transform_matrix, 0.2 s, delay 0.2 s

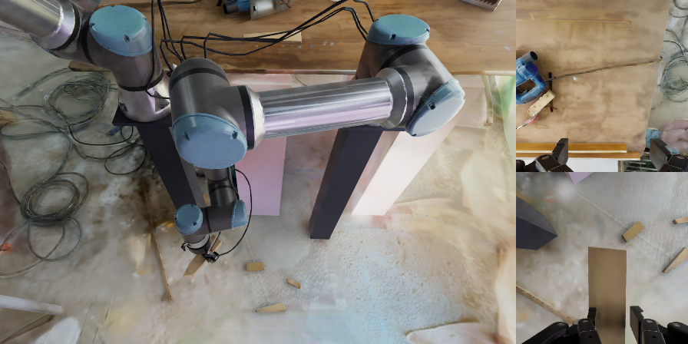R -257 181 -475, 0 0 -100, -56 -83 0, 39. L 375 350 406, 45 0 -89, 0 100 0, 88. Camera -616 -16 607, 55 2 -84, 3 -100 0
right matrix: 0.826 -0.564 0.003 -0.257 -0.564 -0.826 -0.003 0.181 0.004 0.001 -1.000 -0.475; gripper: 0.039
left matrix: -0.891 -0.002 0.454 0.375 0.000 1.000 0.004 0.350 -0.454 0.004 -0.891 0.406; gripper: 0.088

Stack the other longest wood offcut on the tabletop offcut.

right matrix: 0.757 -0.654 0.003 -0.275 -0.654 -0.757 -0.005 0.198 0.005 0.002 -1.000 -0.310; gripper: 0.000
